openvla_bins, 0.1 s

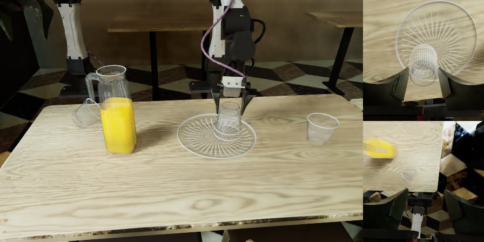R -420 -236 735, 5 100 5, -100 5 -6, 87. L 148 -31 824, -4 99 17, -100 -5 8, 70. Camera 500, 0 -85 -53

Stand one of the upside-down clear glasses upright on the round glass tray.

128 128 128 128 128 128 255 128 125 124 126 128 128 84
